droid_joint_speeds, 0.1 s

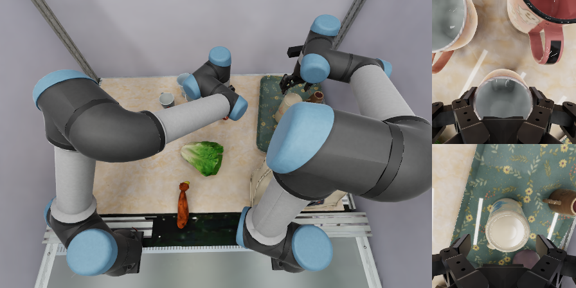R joints -200 -77 100 -114 -90 -30, 569 -368 198, 0 0 -100, 18 -98 0, 85. L joints -224 -55 87 -122 -90 -75, 583 -67 85, 1 0 -100, 51 -86 1, 66. Camera -7 -45 909, 44 0 -90, -2 -100 -1

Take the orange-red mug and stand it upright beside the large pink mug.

[-0.02, 0.00, 0.01, -0.01, 0.00, -0.02, 0.00, 0.00, 0.01, 0.01, -0.02, 0.00, 0.00, 0.69]
